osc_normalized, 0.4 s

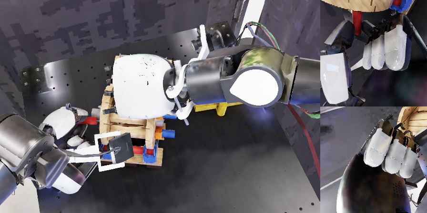R 483 -5 131, 0 0 -100, -38 -93 0, 11, tips 33 88 69, 33 51 73, 25 75 6, 39 75 -6, 52 74 -22. L 506 119 99, 89 -31 -33, -30 14 -94, 11, tips 23 -86 66, 22 -48 68, 23 -72 9, 39 -70 -3, 56 -67 -12. Camera 171 74 698, 47 -14 -87, -29 -96 0

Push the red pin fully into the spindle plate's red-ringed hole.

[0.000, 0.000, 0.000, 0.000, 0.000, 0.000, 1.00, 0.000, 0.000, 0.000, 0.000, 0.000, 0.000, 0.000, 0.000, 0.000, 0.000, 0.000, 0.000, 0.000, 0.000, 0.000, 0.002, 0.012, 0.001, 0.000, 0.000, 0.000, 1.00, 0.000, 0.000, 0.000, 0.000, 0.000, 0.000, 0.000, 0.000, 0.000, 0.000, 0.000, 0.000, 0.000, 0.000, 0.000]
